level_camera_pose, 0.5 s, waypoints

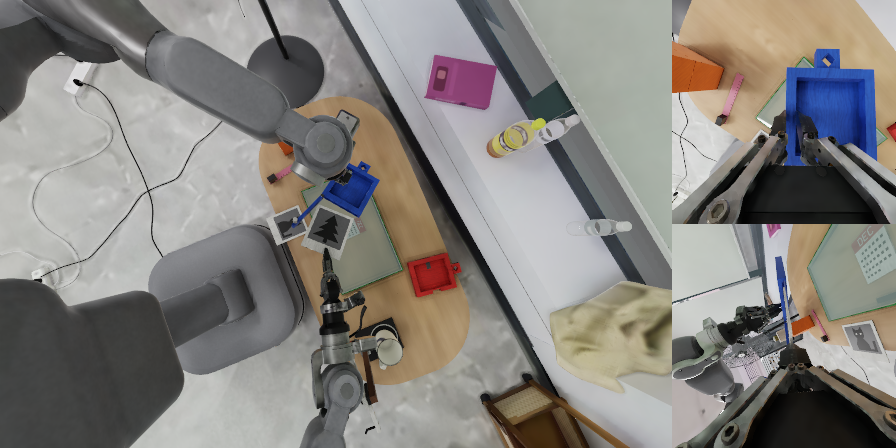R -27 600 -30, -13 27 95, -20 93 -30, 3. L -1 658 178, 7 99 12, 87 0 -49, 14. Camera 841, 0 100 6, 100 0 0
R493650243487527595480593470003 L500664294507599512587500451014

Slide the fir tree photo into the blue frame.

R494651245487527595480594471000 L500664294507599512587500451000
